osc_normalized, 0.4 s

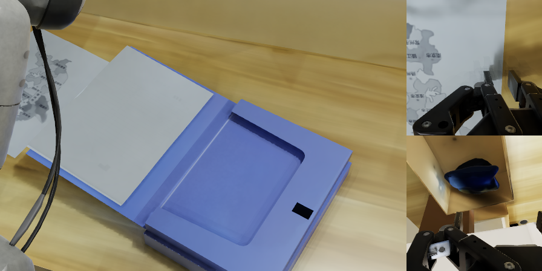R 347 -361 376, 45 2 -89, -1 100 1, 87. L 424 758 24, -1 -2 -100, -2 100 -2, 25. Camera -78 -110 954, 50 33 -80, 55 -83 0

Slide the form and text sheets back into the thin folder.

[0.000, 0.000, 0.000, 0.000, 0.000, 0.000, -0.99, 0.003, -0.173, 0.336, -0.005, 0.001, 0.000, 0.41]
